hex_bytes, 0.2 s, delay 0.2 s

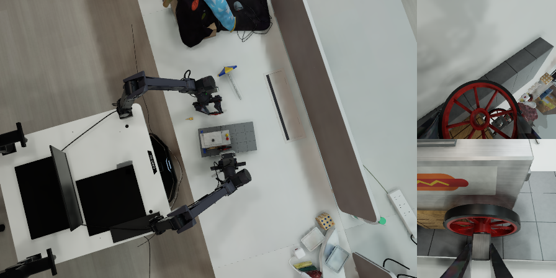R 81 1389 52, -13 60 79, 99 2 14, 18. L 32 1396 265, 50 68 -54, 81 -58 2, 75. Camera 1469, 0 100 9, 100 0 0

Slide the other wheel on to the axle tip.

80880481C7FE8097E2FFF7918028558037FA822A08
